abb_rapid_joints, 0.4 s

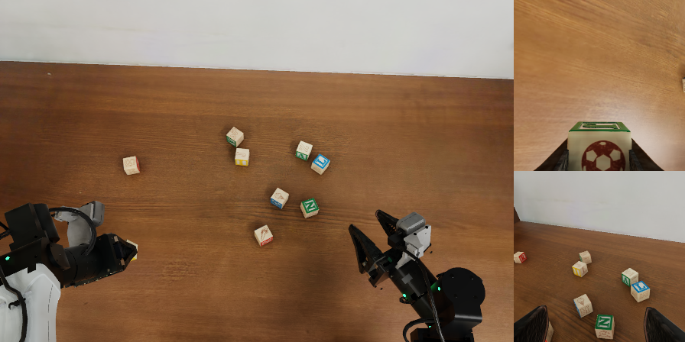R joints -3 44 9 28 -36 4, 280 -159 204, 83 55 -13, 53 -84 -15, 60. L joints 29 70 42 -52 31 8, 229 276 120, 39 -38 -84, 22 -84 49, 30. Camera 37 26 906, 43 1 -90, 5 -100 1
T_ROB_R: MoveAbsJ [-2.9,44.1,8.5,28.3,-35.5,4.2], vmax, fine, tool0;
T_ROB_R: g_MoveTo 60.0;
T_ROB_L: MoveAbsJ [28.7,69.9,42.0,-51.7,31.2,7.8], vmax, fine, tool0;
T_ROB_L: g_MoveTo 29.8;

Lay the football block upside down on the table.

T_ROB_R: MoveAbsJ [-2.2,58.2,13.0,40.9,-46.5,7.1], vmax, fine, tool0;
T_ROB_R: g_MoveTo 60.1;
T_ROB_L: MoveAbsJ [18.0,73.7,46.3,-49.3,43.0,-7.8], vmax, fine, tool0;
T_ROB_L: g_MoveTo 17.7;
